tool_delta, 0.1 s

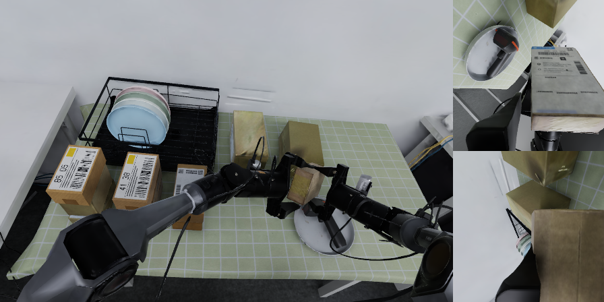R 280 581 365, -52 45 73, -16 78 -60, 73. L 241 552 334, 87 41 26, 18 -77 61, 99. Camera 765, 8 79 61, 99 -11 0

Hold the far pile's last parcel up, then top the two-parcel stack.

R500500500500500500460 L499502509499500499501
